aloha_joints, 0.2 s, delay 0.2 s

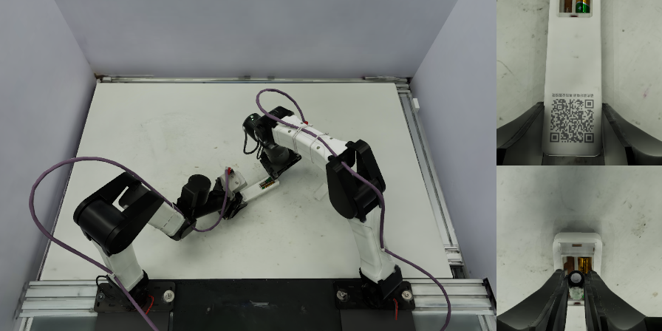R joints 38 126 105 -73 17 98, 337 -64 53, 13 -26 -96, -86 -51 2, 9. L joints -37 102 23 53 19 8, 274 37 19, 48 -78 -41, -85 -53 1, 36. Camera -159 13 945, 51 0 -86, -1 -100 -1
[-0.654, 1.782, 0.407, 0.928, 0.337, 0.134, 0.40, 0.669, 2.208, 1.825, -1.266, 0.291, 1.703, 0.10]

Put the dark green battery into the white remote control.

[-0.654, 1.782, 0.407, 0.928, 0.337, 0.134, 0.00, 0.690, 2.239, 1.816, -1.218, 0.288, 1.724, 0.00]
